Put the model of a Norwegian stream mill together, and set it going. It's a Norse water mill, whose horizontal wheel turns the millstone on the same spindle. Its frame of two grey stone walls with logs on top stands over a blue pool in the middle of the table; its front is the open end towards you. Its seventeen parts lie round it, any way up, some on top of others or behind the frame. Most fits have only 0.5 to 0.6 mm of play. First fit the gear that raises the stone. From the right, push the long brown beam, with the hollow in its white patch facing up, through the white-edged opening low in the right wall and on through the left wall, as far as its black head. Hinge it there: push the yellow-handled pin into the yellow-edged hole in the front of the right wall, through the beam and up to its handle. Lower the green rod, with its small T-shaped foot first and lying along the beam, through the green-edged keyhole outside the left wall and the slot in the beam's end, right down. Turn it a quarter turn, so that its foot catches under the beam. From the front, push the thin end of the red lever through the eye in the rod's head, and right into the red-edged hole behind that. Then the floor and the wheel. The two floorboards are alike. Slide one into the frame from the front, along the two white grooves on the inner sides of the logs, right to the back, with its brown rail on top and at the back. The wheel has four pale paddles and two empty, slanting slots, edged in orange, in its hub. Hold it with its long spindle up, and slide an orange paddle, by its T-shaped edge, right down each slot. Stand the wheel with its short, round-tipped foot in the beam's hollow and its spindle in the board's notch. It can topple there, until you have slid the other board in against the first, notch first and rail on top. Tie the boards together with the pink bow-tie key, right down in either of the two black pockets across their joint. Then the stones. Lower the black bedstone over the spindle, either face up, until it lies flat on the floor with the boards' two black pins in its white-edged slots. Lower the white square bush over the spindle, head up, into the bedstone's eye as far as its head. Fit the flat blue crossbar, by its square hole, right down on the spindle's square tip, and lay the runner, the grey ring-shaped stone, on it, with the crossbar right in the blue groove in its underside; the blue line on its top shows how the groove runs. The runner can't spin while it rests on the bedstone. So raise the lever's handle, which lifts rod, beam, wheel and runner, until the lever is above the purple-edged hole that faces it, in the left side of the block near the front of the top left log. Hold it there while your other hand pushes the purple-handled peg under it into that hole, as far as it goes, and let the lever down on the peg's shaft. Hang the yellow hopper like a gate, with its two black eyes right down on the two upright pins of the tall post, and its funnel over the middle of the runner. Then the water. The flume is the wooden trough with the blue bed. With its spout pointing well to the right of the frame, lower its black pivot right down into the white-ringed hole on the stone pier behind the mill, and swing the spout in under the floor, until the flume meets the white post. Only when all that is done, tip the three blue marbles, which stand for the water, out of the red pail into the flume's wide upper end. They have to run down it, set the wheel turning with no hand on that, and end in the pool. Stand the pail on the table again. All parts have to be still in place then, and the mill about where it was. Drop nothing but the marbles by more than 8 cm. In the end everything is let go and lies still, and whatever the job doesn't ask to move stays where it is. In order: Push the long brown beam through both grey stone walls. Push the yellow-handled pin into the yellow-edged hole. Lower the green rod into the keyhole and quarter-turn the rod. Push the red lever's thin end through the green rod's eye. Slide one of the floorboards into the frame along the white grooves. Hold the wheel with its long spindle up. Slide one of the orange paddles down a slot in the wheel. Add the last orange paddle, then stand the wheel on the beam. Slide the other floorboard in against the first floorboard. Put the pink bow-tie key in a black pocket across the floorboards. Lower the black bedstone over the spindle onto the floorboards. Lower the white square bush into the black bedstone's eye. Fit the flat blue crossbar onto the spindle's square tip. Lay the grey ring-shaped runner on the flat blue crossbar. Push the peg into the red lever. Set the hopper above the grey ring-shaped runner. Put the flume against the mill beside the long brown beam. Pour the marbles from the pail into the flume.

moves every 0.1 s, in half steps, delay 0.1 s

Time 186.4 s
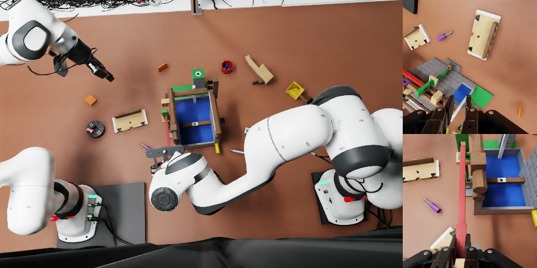C569 R468751317491586551599501514015e580644306 L411726391551584484455542579022e324640298

hold
R500500503
R501498506
R501498508
R500498510
R500500510
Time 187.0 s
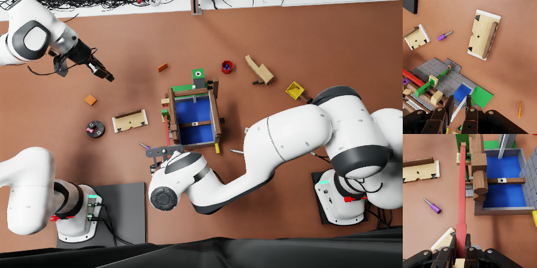C569 R467751317491586551599502514015e579644306 L411726391551584484455542579022e324640298

R500500510
R499500512
R499500512
R499500512
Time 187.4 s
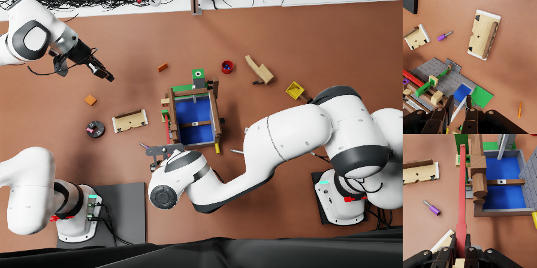C569 R467751318492586551599502513015e579644306 L411726391551584484455542579022e324640298

R499500512
R499500509
R499500509
R500500507
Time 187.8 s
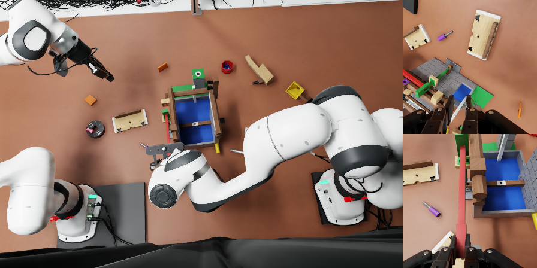C569 R467751319492585551599502513015e579644306 L411727391551584484455542579022e324640298

R500500507
R500502507
R499502504
hold
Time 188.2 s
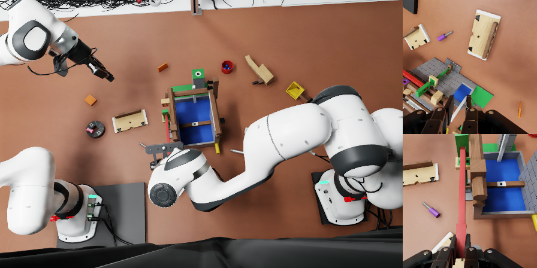C569 R467751320492585551599501513015e579644307 L411727391551584484455542579022e324640298

hold
R499502492
R499500492
R500500493
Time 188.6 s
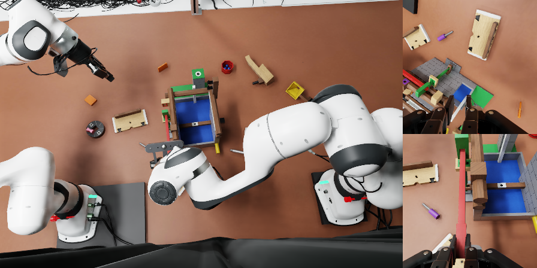C569 R467751321492586551599501514015e580644307 L411727391551584484455542579022e324640298

hold
hold
hold
R500502503
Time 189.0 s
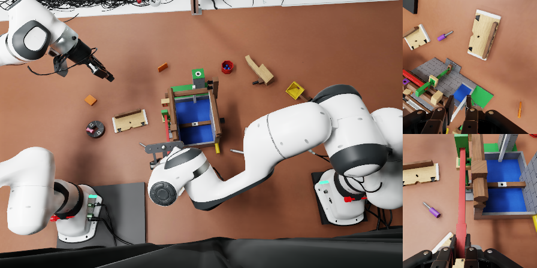C569 R467751320492586551599501514015e580644307 L411727391551584484455542579022e324640298

R500502507
R500502514
R499502519
R500502524
R499502529
R499500529
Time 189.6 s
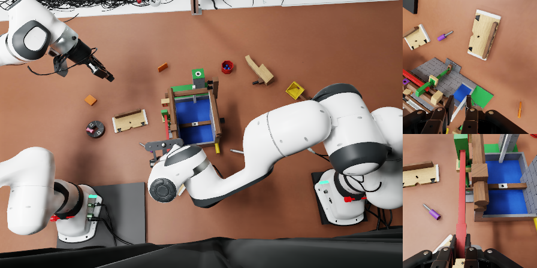C569 R467751322492586550599501514015e580644308 L411727391551584484455542579022e324640298

R499500529
R499500526
R499500526
R499500522
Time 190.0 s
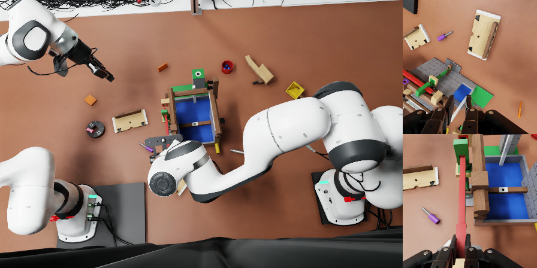C569 R466751326491586550599501514015e580645309 L411727391551584484455542579022e324640298

R499500522
R499500519
R499500519
R499500519
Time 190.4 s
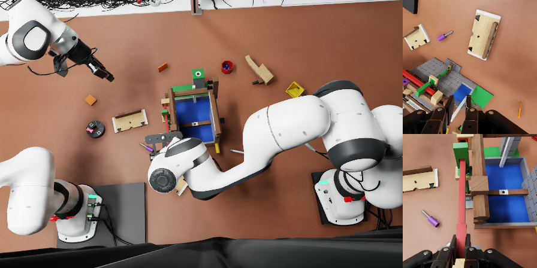C569 R466751328491586550599501514015e580645310 L411727391551584484455542579022e324640298

R498500520
R498500516
R498500513
R499500512
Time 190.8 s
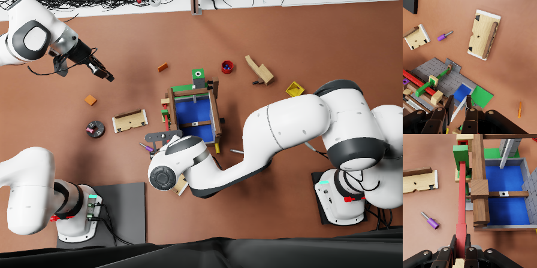C569 R466751329491586550599501515015e580645310 L411727391551584484455542579022e324640298

R500500510
R500500510
R500500510
R499500509
R500500507
hold
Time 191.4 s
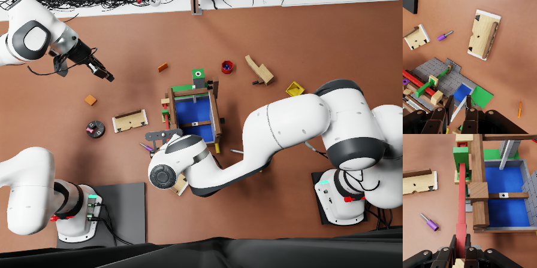C569 R466751331491586550599501514015e580645311 L411727391551584484455542579022e324640298

hold
R498498496
R498498496
R500498497
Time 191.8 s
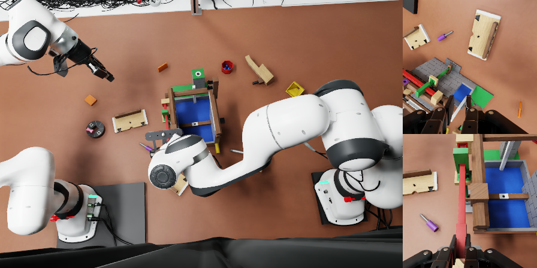C569 R466751331491586551599501515015e580645310 L411727391551584484455542579022e324640298

R500498497
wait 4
R499498502
R498498506
R499498512
R498498516
R498500516
R501502513
R503502510
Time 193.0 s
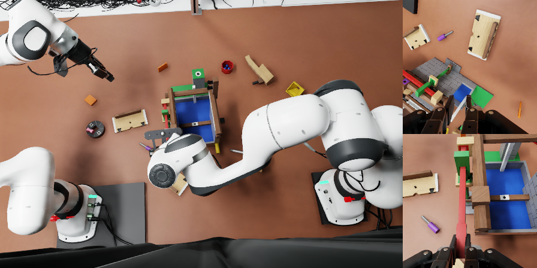C569 R465751332491586551599502514015e580645310 L411727391551584484455542579021e324640298

R504502508
R504502508
R504502508
R504502508
R504502508
R503502507
R503502507
R503502507
R503502507
R503500507
R503500507
R503500507
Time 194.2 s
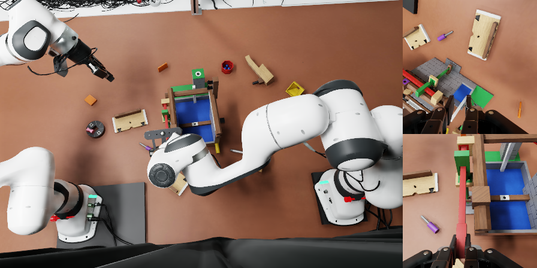C569 R465751332491586551599501515015e579645310 L411727391551584484455542579021e324640298

R503500507
R501500508
R500500503 L496518495503502502507
R500498500 L495538489509504504507
R500498500502502501514 L488564479514508508505
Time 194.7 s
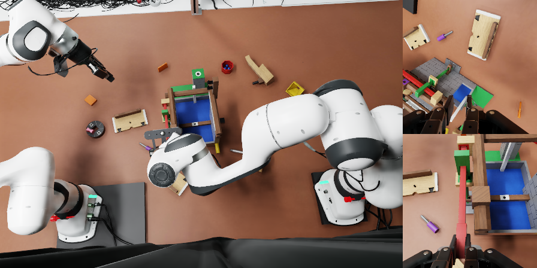C569 R465751332491586551599501515015e579645311 L411727391551585484455542579026e324640298

R500498500502502501511 L482580470519512511500
R500498500502502501511 L484566474516510509500
R500488490 L482568473516512509500e516484477
R500476476 L481574475519514511500e523480482
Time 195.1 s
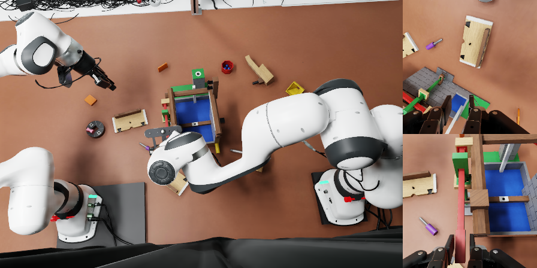C569 R466751333492586551599501514025e579645311 L410737388547588489456534583029e323640296

R502466470 L475588473521514515500
R505454462 L477598474521516519500
R510446455 L478602475521516519500
R515442452 L479606481519516521500
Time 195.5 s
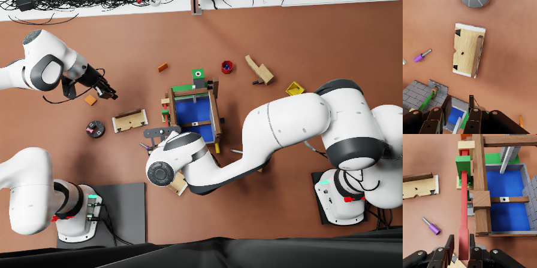C569 R465748332491586551599502514025e580644311 L409749383542591495460524589029e325638294

R516456457 L479582488515512518500
R532454461493500503500 L486584495515512518500
R550450464489498505500 L490588503516514519500
R561448465488498506500 L492590504516514519500
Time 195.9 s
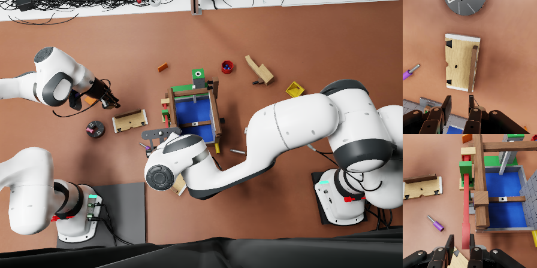C569 R465742329491586551599502514025e583642309 L409761380536593500464514592029e331635297

R581450476489496509500 L493584507513514519500e604466561
R596454485486496512500 L489572512513512519500e606470558
R609462491484494513500 L488566516513512519500
R593472492488496511500 L485548518510508517500
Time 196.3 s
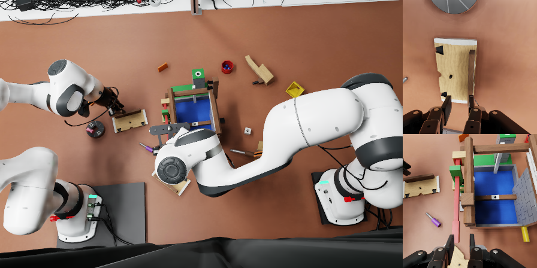C569 R473735328488588546599506515025e592635308 L411772379532595504469507595029e340632305

R596476499489496512500 L481528516507504515500
R599480502486496512500 L478512517505502511500
R606482506485494514500 L477506518504500508500
R589484506488496514500 L478504517504500505500
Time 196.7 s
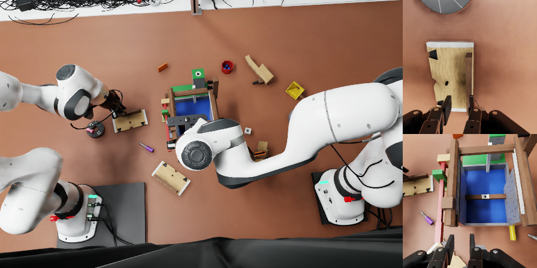C569 R484732331484590540598510516025e605628307 L412776380527596506471503596029e348631310

R590482512488496514500 L482504515
R593484514487496515500 L486502512
R598484520484496516500 L491500509
R583486514490498515500 L497498508
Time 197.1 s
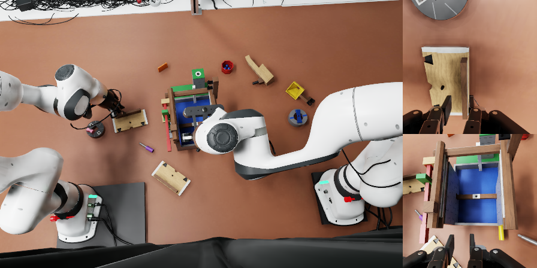C569 R495730335480592534597515517025e617624304 L409777381526596507471501596029e349630310

R585484518490498515500 L499498504
R585486518490498515500
R592488526487496515500
R575488519490498515500
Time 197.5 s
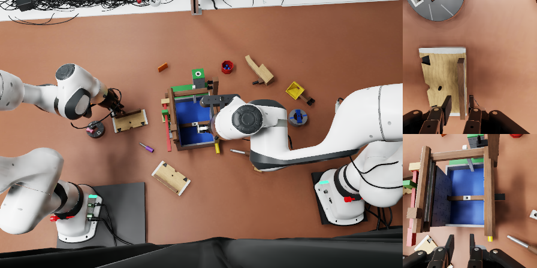C569 R506728341476593529596520518025e628622300 L409777382525597507471500596029e351630310

R575488519490498515500
R575490519487498515500
R582490523486496517500
R566492515487498515500
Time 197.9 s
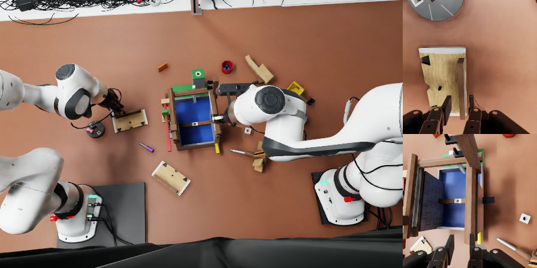C569 R516727348472593524595524517025e637621298 L409777382525597507471500596029e351630310

R566492517488498516500
R566492517487496515500
R572492526486496517500
R557494516487498515500
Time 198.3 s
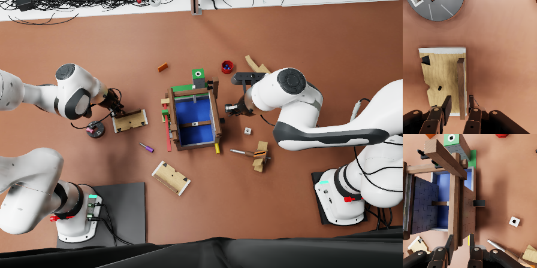C569 R526727355468593518594529517025e646622298 L409777382525597507471500596029e351630310

R558494519487498515500
R557494520487496515500
R562496529486496517500
R551496519488498514500
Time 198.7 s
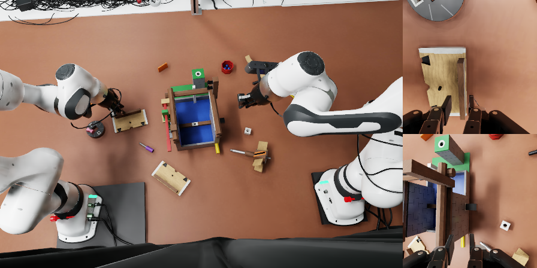C569 R536726363464592512593534517025e653623299 L409777382525597507471500596029e351630310

R551498519485498514500
R552498520484496513500 Le486506502
R558498529481496513500 Le486506502
R546498518483496510500
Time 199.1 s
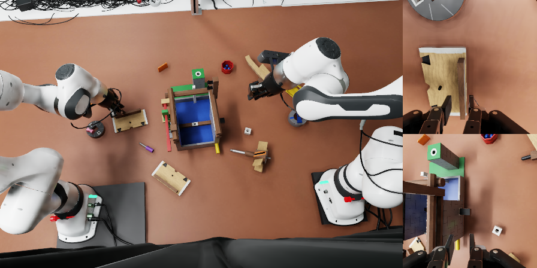C569 R544727372459591507591539516025e659624301 L409777382526596507471500596029e350630310

R541496519485496511500
R532494517485496511500
R527494521485496511500
R524492522486498510500
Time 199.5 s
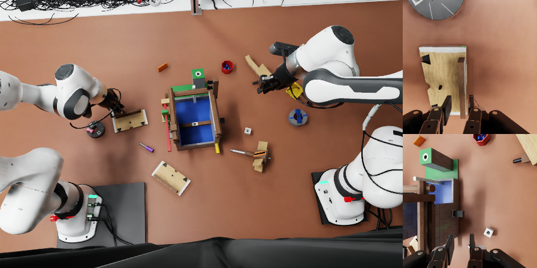C569 R553727378456590502589543515025e663626303 L409777382526596507471501596029e349631310

R512492511487498508500
R509492501488498506500
R506494495488498506500
R506494495489498505500
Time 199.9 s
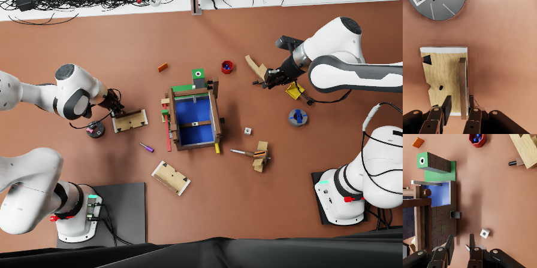C569 R557727383454589498588546515025e665626304 L409777381526596507471501596029e349631310

R506494495491500506500
R506492495491500506500
R506492492491500506500
R507492493490500507500
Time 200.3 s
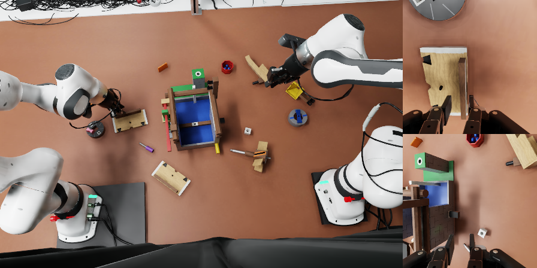C569 R560728384453588496587547514025e665627305 L409777381526596507471501596029e349631310

R504492491491500506500
R500492490493500507500
R495492487494500505500
R492492484494500505500
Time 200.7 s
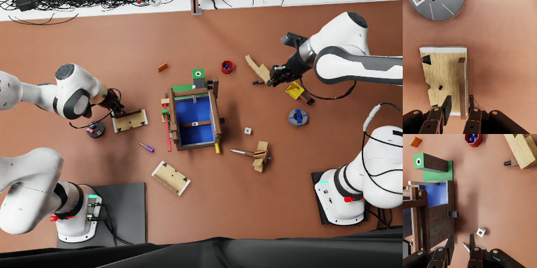C569 R562728385452588495587548514025e666627305 L409777381526596507471501596029e349631310

R492492484494500505500
R492492484493500503500
R492494487495500504500
R494494491
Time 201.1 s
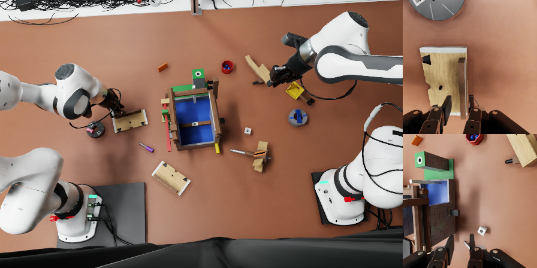C569 R562727384452587493586549514025e667627305 L409777381526596507471501596029e349631310

R496496495
hold
hold
hold
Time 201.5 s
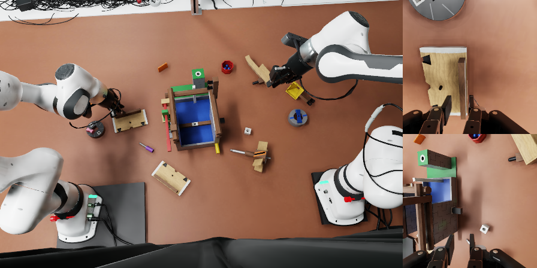C569 R561726383450586492585550513025e668628305 L409777381526596507471501596029e349631310

hold
hold
hold
L502506501
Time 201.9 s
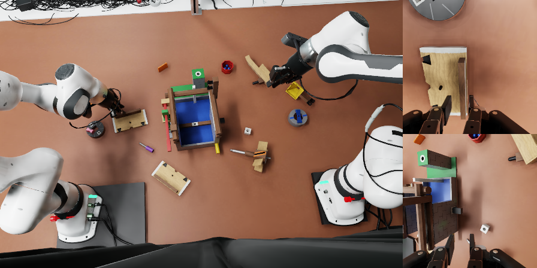C569 R561726383450586492585550513025e668628305 L409777381526596507471501596029e349631310

L503512500
L506520502
L509524504
L514526508
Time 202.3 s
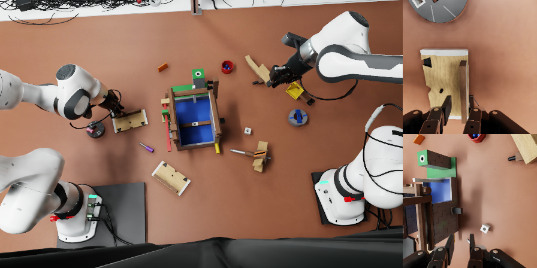C569 R561726383450586492585550513025e668628305 L409779381525597505471502596029e349631312

L515524510507500500500
L515516510507500500500
L512514511506498499500
L511512512506498499500
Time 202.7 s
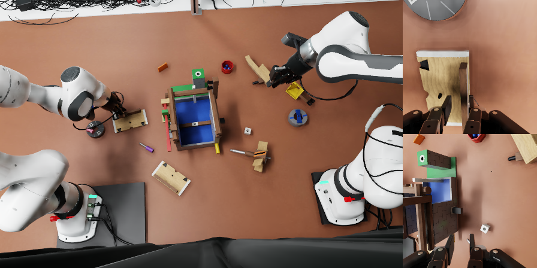C569 R561726383450586492586550513025e668628305 L410783380524597505472502596029e352632316

L508510513507498497500
L511510512507498497500
L512510511507498497500
L515510510505496496500
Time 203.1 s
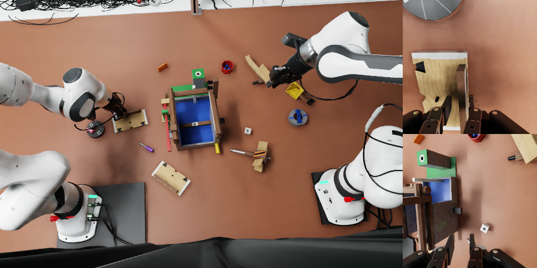C569 R561727383450586492586550513025e668628305 L410785381524597505473502596029e353633318

L516510509505496496500
L516506509505498496500
L514502508505498496500
L513498509505498493500
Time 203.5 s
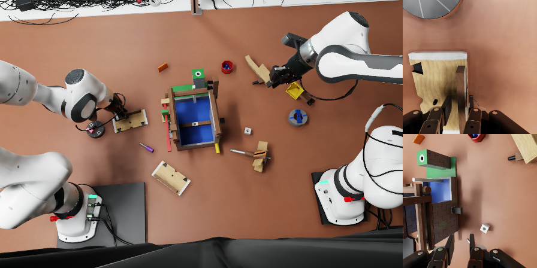C569 R561727383450586492586550513025e668628305 L410787381523597505472501596029e355634320

L513498509505498493500
L510498510505498493500
L511498508505498493500
L511500505503498495500
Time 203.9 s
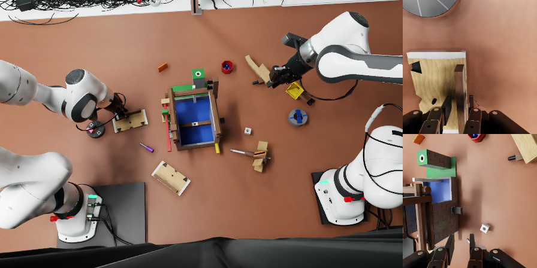C569 R561727383450586492586550513025e668628305 L410787382523597506472501596029e355634321

L509500501
L507502497
L505502496
hold
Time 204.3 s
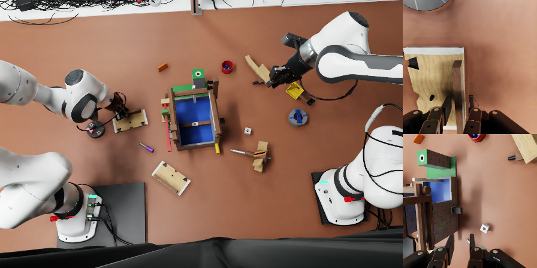C569 R561727383450587492586550513025e668628305 L412787383525597507472500596029e354634321

hold
hold
hold
L496500499
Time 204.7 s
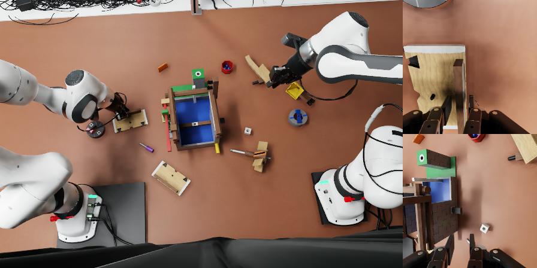C569 R561727383451587492586550513025e668628305 L412787382525596507472500596029e354634322

L496498499
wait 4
L497498500502500501472
L497498500502500501472
L497498500500500500475
L496498499500500500484
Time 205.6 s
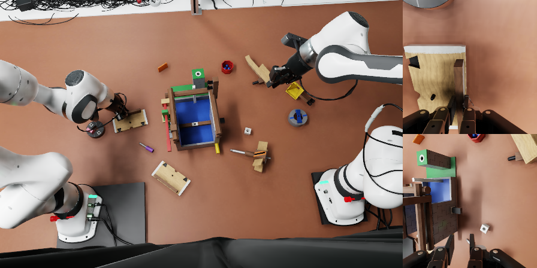C569 R561727383451587492586550513025e668628305 L412787382525596507471500596013e354634322

L496500499500500500489
L497498500500500500489
L500498500500500500489
hold
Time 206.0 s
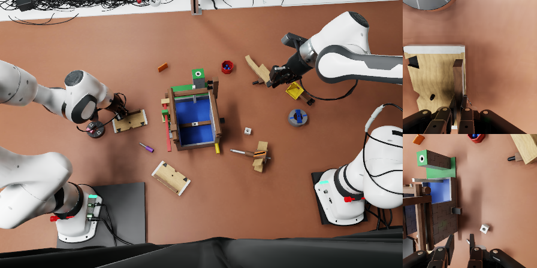C569 R561727383450587493586550513025e668628305 L412787382525596507471500596011e354634321

hold
hold
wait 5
L500482500
L500462500
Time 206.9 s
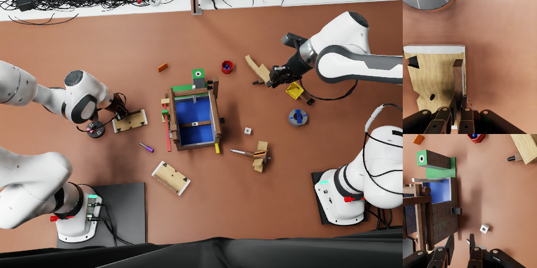C569 R561727383451587493586550513025e668628305 L412786382526596508471500596011e354634320

L492438497
L485424494498500503490
L470404484498504503490
L462388473498504503490
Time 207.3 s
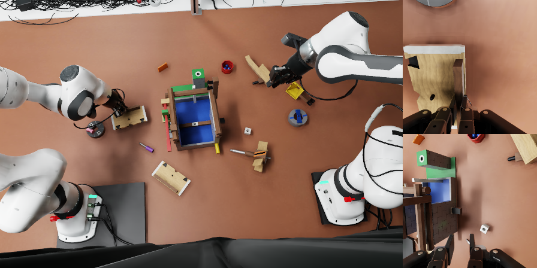C569 R561727383451587493586550513025e668628305 L412777382526596509471499596011e350631311

L471372455497506500490e404500342
L482352438498506499490e378522323
L508340423500506493490e362544317
L516370443502502490490
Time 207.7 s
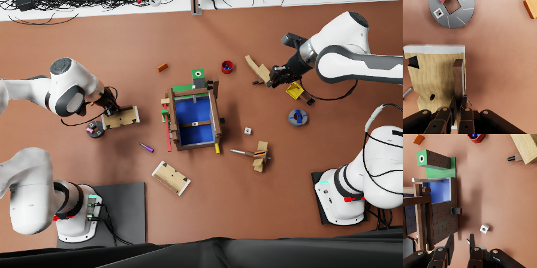C569 R561727383451587493586550513025e668628305 L408763376520598505474500597011e344628294

L530376433504502488490
L549390417502502490490
L571390399501502491490
L578404403503502492490
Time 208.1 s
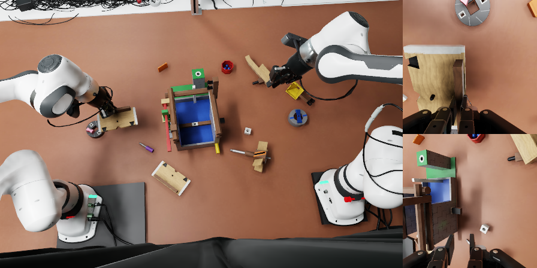C569 R561727383451587493586550513025e668628305 L412748366522597505476500597011e332633277

L577420412501502491490
L572434419500502490490e466532459
L557450437497502490490e479520468
L559456441497502493490
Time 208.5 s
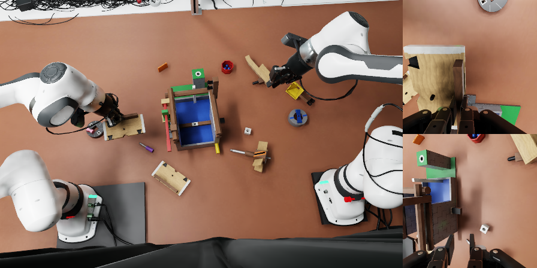C569 R561727383451587493586550513025e668628305 L423738354523597507478498597011e327637269

L562460443
L571458438
L562462446497502493490e506498487
L570464446497502493490e516492487
